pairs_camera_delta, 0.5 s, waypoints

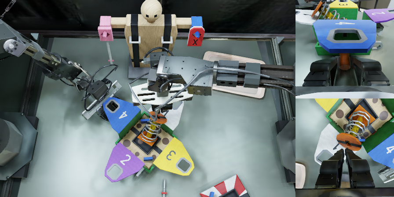R 35 33 736, 0 40 92, -100 8 -4, 0. L -80 72 826, 69 72 8, -67 67 -31, 21. Camera 808, 0 -40 -92

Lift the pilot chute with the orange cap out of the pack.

R: position x=-2 y=+11 z=+7 rotation rx=+0.1 ry=+0.1 rz=-0.3 | L: position x=+0 y=+0 z=+0 rotation rx=+0.0 ry=-0.1 rz=-0.1 grip=-21
